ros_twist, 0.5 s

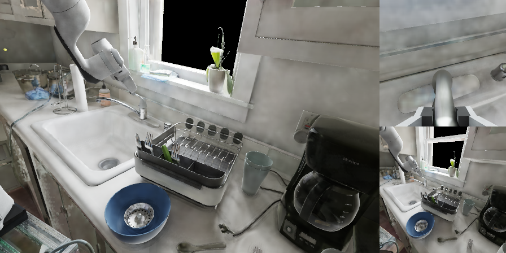R 686 57 187, 45 -27 -85, -50 -87 1, 20. Camera -109 -601 483, 85 32 -42, 40 -91 11

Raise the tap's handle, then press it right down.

twist: {linear: {x: -0.001, y: 0.000, z: 0.000}, angular: {x: 0.01, y: 0.00, z: 0.02}}
gripper: {position: 0.042}
